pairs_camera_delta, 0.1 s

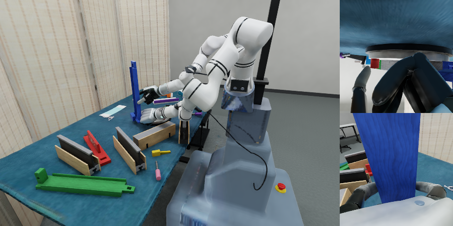R -181 -65 966, -79 50 -35, -51 -25 82, 60, tips -4 85 133, -14 136 153, -15 87 76, -34 79 72, -51 80 66. L -92 26 1043, 24 5 97, -97 -5 25, 94, tips 6 68 144, 16 153 150, 21 87 84, 37 78 73, 54 80 67. Camera 486, -1 -92 -40

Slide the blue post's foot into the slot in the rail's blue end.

R: position x=-8 y=-35 z=-18 rotation rx=-0.4 ry=-0.7 rz=+0.7 grip=-46 thumb thumb_x=+0 thumb_y=+0 thumb_z=+0 index index_x=+0 index_y=+0 index_z=+0 | L: rotation rx=+0.0 ry=+0.1 rz=+0.1 grip=+6 thumb thumb_x=+0 thumb_y=+1 thumb_z=+0 index index_x=+0 index_y=+0 index_z=+0 ring ring_x=+0 ring_y=+0 ring_z=+0
